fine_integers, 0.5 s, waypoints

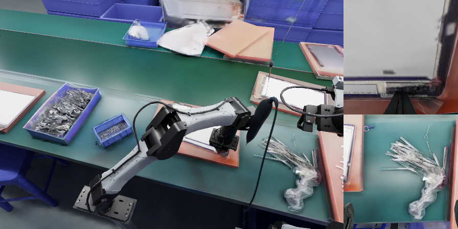R 274 -320 303, 45 0 -89, 2 -100 0, 98. L 294 -93 42, -2 2 -100, -15 -99 -2, 2. Camera -121 3 719, 63 16 -76, 24 -97 0
27415,-31987,30291,30548,256,7283,9811,29385,-9322,4157,-31108,2271,340,203

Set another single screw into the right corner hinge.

27405,-31975,30290,30553,268,7281,9820,29479,-9410,4746,-31247,2297,147,0
